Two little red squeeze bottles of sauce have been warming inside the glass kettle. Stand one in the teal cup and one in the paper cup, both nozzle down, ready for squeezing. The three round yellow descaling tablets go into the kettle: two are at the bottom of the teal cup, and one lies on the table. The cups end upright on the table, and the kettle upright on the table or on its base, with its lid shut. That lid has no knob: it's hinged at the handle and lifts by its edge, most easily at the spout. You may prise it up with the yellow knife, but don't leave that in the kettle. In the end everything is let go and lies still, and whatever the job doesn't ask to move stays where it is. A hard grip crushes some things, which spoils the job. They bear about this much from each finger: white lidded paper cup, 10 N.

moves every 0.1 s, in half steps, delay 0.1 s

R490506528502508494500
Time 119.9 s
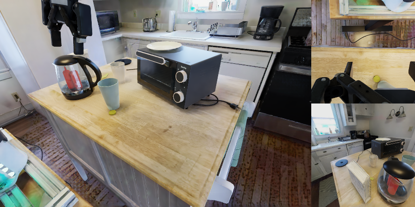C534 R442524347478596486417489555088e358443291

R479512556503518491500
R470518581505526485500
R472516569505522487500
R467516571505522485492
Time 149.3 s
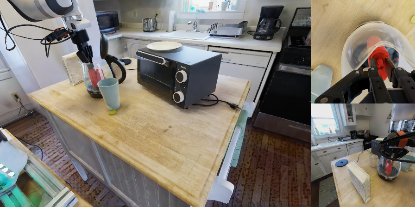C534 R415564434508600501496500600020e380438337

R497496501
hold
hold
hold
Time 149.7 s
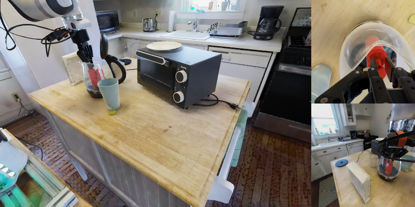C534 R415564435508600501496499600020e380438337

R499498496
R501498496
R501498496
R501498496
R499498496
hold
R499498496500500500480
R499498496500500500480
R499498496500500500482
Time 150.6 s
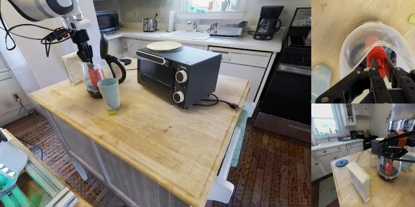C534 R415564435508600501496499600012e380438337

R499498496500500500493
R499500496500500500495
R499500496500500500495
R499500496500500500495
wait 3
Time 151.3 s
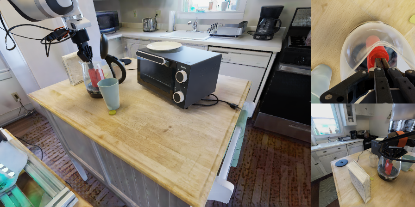C534 R415564435509600501496500600005e380438337

hold
R499472502
R499448502
R499408502
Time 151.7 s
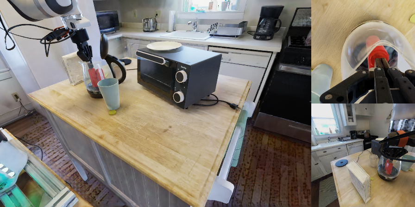C534 R415563434509600501496500600005e379438336

R499380504
R496358505
R496350505
R496348505
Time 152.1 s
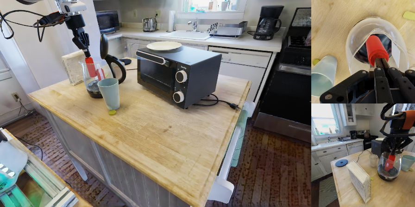C534 R415547434510600500497500600005e372437329

R496350505
R494396506500496506495
R493442508500496506495
R494482511500496506495
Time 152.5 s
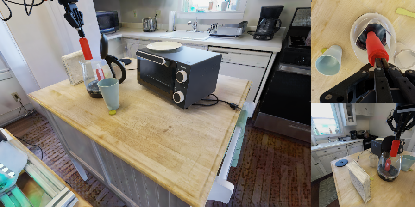C534 R415526433511599501497499600005e366436323

R494502511499496508495
R496504511499496508495
R496504511499498508495
R497504514500498506495
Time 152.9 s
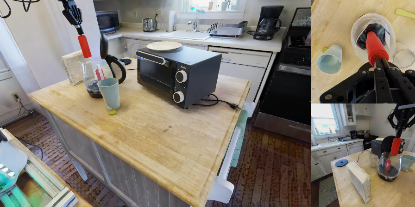C534 R415525433511599501496500600005e365436323

R497502514
R499500510
R498498506
hold
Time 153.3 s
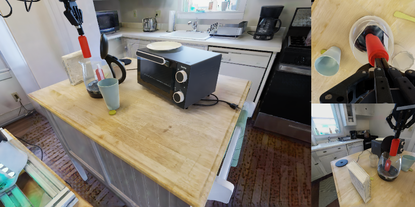C534 R415525435508600501496500600005e367436324

hold
hold
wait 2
R508490471502504505495
R517478444504506512495
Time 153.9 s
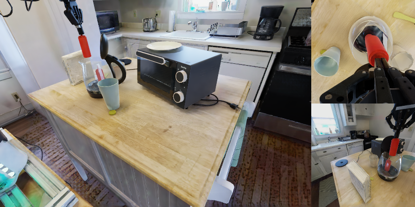C534 R414525435507600501496500600005e368436324

R525468420507508517495
R521470427506508513495
R519472420506508513495
R516474415508508513495
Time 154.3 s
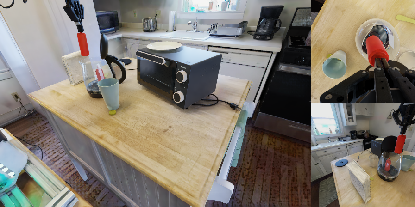C534 R418521427498600503499497600005e366436319

R520472405507510515495
R516480421507508511495
R521484419508510513495
R527492416507510515495
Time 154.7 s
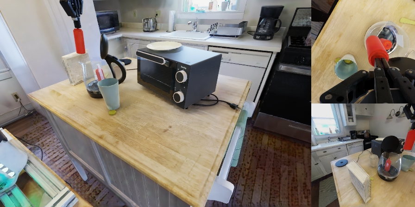C534 R421516417489599506504494600005e363437313

R534494406508512520495
R530498424506510515495
R534506425507512515495
R536516426507512517495
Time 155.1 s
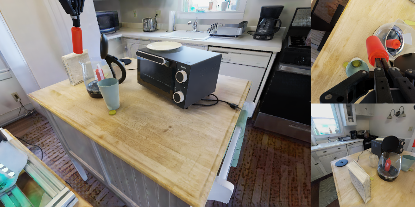C534 R426514405479597510509492599005e361438309

R545524418508514520495
R538522433507512515495
R540530438507512517495
R543538443505512516495
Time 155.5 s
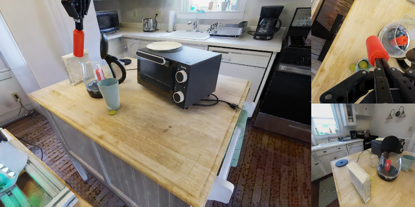C534 R432516395470594515515489598005e362438308

R550548439506512521495
R544544452503510516495
R548550453502510518495
R552554454502510518495
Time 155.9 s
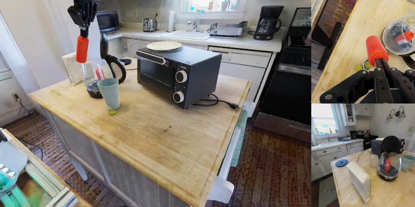C534 R438520387462590520520487597005e366437309

R557558450504510520495
R550546460503510516495
R554546459502510518495
R557546458504510518495
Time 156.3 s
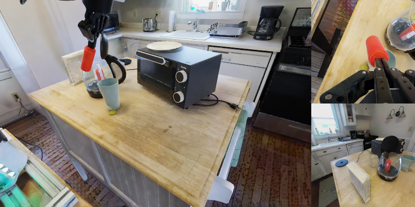C534 R445528381455586525526486596005e373436312

R563550452504510520495
R554542459502508518495
R557546458502510518495
R559548457502510520495
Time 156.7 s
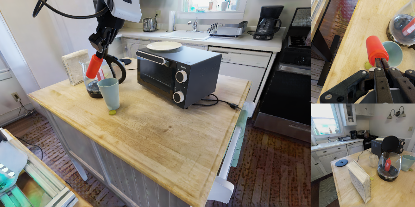C534 R452534374449581529531485594005e382436316

R565554450503510522495
R557544458502508518495
R559548457502508518495
R562550456502508520495
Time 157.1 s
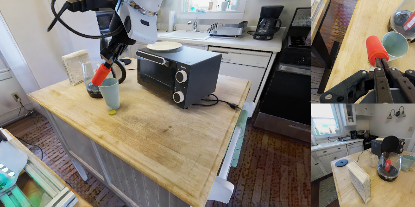C534 R459540368443575534536486592005e393438321

R566554449503510522495
R557546458502508518495
R560552455502508520495
R560554453502508520495
